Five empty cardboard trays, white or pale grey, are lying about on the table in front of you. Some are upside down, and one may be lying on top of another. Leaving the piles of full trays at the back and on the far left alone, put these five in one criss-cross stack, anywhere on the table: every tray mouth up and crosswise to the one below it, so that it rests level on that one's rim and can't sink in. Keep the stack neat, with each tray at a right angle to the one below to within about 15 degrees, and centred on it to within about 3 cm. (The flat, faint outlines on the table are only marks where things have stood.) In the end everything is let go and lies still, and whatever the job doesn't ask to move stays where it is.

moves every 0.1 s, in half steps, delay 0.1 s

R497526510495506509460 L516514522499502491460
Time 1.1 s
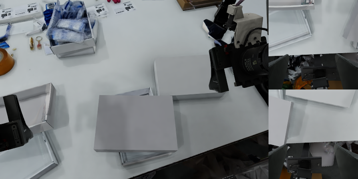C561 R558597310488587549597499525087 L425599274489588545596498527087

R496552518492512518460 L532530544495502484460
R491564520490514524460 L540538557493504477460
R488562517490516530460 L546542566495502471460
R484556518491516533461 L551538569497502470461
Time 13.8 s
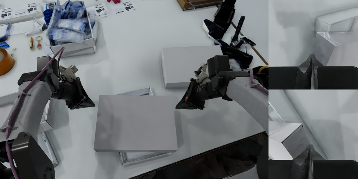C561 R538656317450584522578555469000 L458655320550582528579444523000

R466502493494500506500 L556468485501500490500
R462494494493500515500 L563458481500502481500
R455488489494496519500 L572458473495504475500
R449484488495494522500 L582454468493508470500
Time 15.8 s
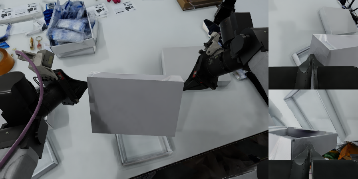C561 R536618318451585522578553468000 L460611320546527585582451471000

R450472498494492523500 L582488443495538477500
R451476496492492525500 L581492445492538479500
R448476498494492525500 L579488446494538479500
R448474498494492525500 L579488446496538480500
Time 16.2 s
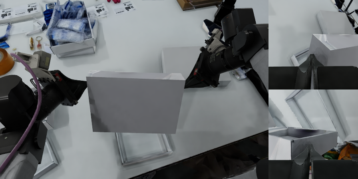C561 R536616318452585522579553468000 L460610319546525585582450470000

R448474498494492525500 L579488446496538480500
R448474498494492525500 L579488446495538482500
R448474498494492525500 L578486448495538482500
R448474498494492525500 L578486448495538482500
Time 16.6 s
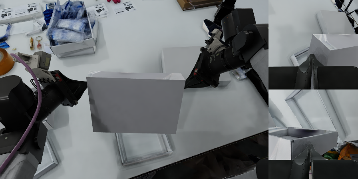C561 R536617318452585522579553468000 L460611319546525585581450471000

R456436492511490523500 L576452447500536481500
R463396484527488519500 L572420446504532482500
R462366488542484520500 L571384443508530482500
R458384486537482523500 L571386450512530483500
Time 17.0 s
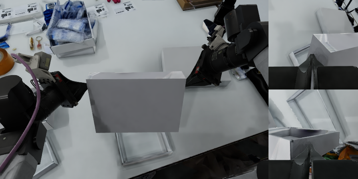C561 R537611319453584528579554472000 L461609318546527584581448473000

R458390488537478523500 L570380447511526485500
R456398492535476522500 L569384445505524485500
R454386493541472522500 L568372447507522485500
R454374487547470524500 L567358448511520487500
